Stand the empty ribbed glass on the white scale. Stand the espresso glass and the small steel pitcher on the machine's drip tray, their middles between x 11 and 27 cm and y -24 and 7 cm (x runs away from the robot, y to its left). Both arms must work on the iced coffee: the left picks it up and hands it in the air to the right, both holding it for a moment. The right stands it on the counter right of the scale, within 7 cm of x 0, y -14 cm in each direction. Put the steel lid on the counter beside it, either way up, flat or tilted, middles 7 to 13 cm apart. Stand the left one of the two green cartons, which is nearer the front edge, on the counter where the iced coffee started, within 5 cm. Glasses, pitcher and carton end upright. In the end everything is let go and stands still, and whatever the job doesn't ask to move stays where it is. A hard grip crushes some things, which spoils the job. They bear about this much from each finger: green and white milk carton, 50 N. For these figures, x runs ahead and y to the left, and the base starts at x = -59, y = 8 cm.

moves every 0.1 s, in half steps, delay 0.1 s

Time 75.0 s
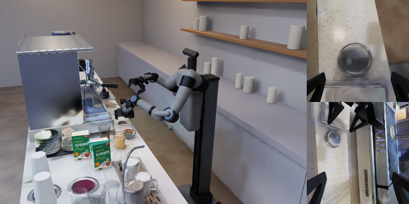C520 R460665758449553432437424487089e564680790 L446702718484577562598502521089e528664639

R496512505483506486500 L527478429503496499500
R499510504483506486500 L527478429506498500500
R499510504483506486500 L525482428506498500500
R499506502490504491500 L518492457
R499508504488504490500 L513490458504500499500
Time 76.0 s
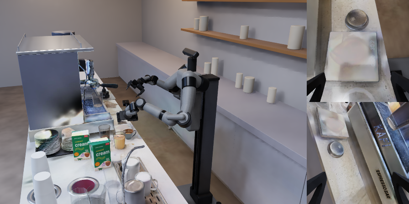C520 R458668760453545424423437511089e565681788 L454694690484571568597501522089e544661620

R499510504484504484500 L505476426508502501500e535496476
R499504502490502491500 L504488453e523500488
R497502501490502491500 L508492463506502500500
R498504499487502488500 L508484450510504501500
R497508501484504484500 L500476427510502501500
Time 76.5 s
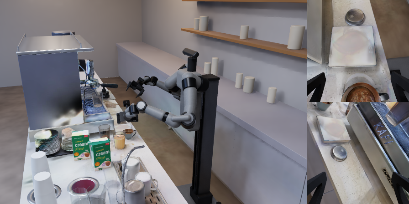C520 R457670761454541421417448521089e564682787 L454690676484566573598502520089e549661616

R499504502490502491500 L502490453
R500504500490502491500 L503490459506502500500
R499504502488502486500 L504486447510502501500
R497506503485502483500 L496480425510500501500
R498502499492500491500 L500490454
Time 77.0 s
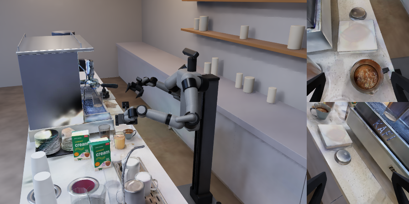C520 R456672762456537418413462530089e564682787 L454686660484561577598502518089e553660613

R499502497492500491500 L501492458506500500500
R500504500488500486500 L501484446510500503500
R499508502485502483500 L497488424512496502500
R498504499493500489500 L500494454508498501500e504476487
R499500497492500491500e498488512 L500498460508498501500e502474488
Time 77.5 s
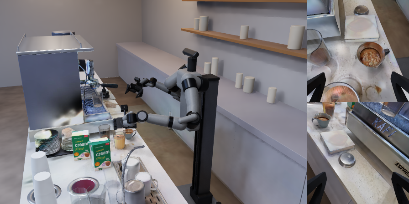C520 R456673763458533416410474535089e563683787 L454686646483556581598501520089e554658612

R498502499488500486500 L495494444508496502500
R497508501487502481500 L491490424510492503500
R500508500493500489500 L495490456508494502500
R501502498494498492500 L496496467508494502500
R500502500493500489500 L494498465510494503500e494480494
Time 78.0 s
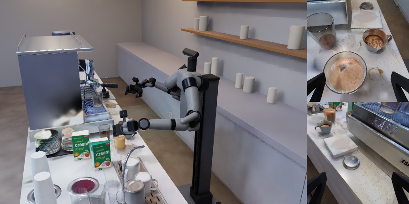C520 R455674763460529413408487538089e562682789 L453687634479552583597501523089e554656610

R498502499495500490500 L494502458508494502500e492474493
R499502497496498492500 L494498465504494501500
R499500497496498494500 L491492474505494504500
L494488486
R501500498497498495500 L497494489e495482496
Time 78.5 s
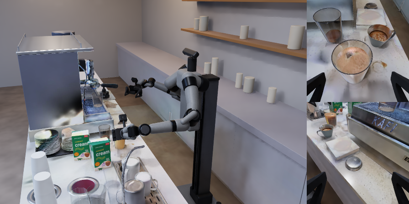C520 R455675764461528412408494539089e561681789 L452689625475548584596500529089e553654610

R501500498497498495500 L497496489504498501500e493478496
L495496484
R501500496499498496500 L493494481501494503500
R501500496497498495500 L494494486503496503500
L495496488
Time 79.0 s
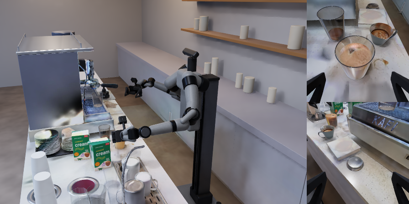C520 R455675764463527411408498538089e560681790 L452690623474546585596500530089e552652610

Re501490509 L497494491e497486497
Re501490509 L496490501e499484496
L496488501
L495490496
L496492499
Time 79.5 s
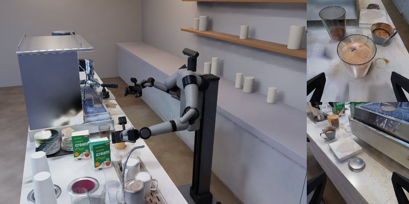C520 R455675763464527411407499537089e560680791 L452690622474545585596500529089e551651610

L496490499
L498492499
L499494497
L498496499
L499496502
L499496502
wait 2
L497508516
L492516533
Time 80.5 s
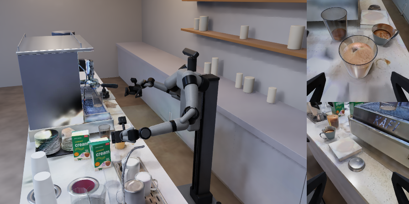C520 R455675763463527411407499538089e560680791 L451689622472545585595502531089e551651610

L487526553
L487536559
L486538565
L484534562
L486526550
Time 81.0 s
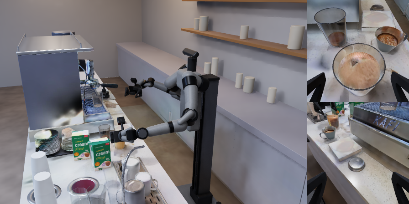C520 R455675763463527411407499538089e560680791 L447696635471544585595502531089e550654612

L490520539
L496512520501498498495
L499506508501498498495
L501504504499500497492
L501502503498500499492
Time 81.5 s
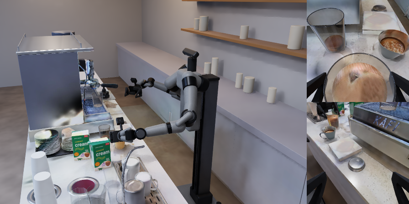C520 R455675763463527411407499538089e560680791 L445698640471544585595502532082e548656614

L501502503498500499492
L501502503500502500492
L501502503501500498492
L502502501499500497495
L502502501498500499495
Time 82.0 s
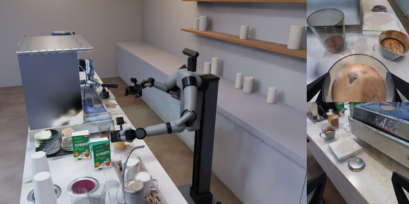C520 R455675763463527411407499538089e560680791 L445698640471544585595502532076e549656614

L502492501500500500506
L501482503
L500462513
L497448516
L493442521
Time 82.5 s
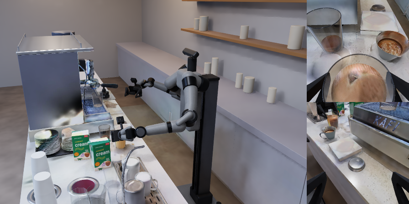C520 R455675763463527411407499538089e560680791 L447698643473546585595498531076e550656613

L488440519
L489452513
L492468506
L493478502
L493478502
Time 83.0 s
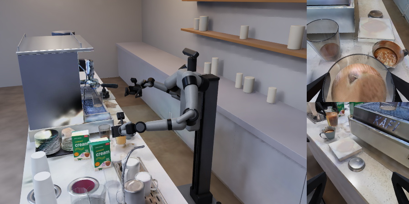C520 R455675763463527411407499538089e560680791 L447693645473546585595499531076e551653611

L494478500
L493478502
L493480502
L494482500
L496488499
L498492499
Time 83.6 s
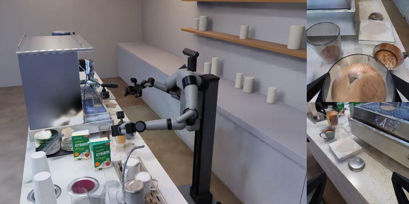C520 R455675763463527411407499538089e560680791 L446691646472545585595500531076e551653611

L498494499
L498494499
L501496498
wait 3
R497500497498498499500 L498482518
R494502492 L497464535
